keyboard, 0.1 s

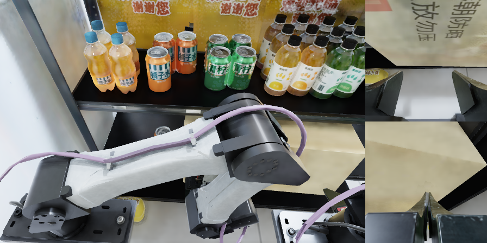R 445 610 274, 5 21 98, 42 88 -21, 0. L 89 624 305, 7 40 91, 100 -2 -7, 87. Camera 702, 1 74 67, 100 -2 0

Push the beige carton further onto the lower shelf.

-
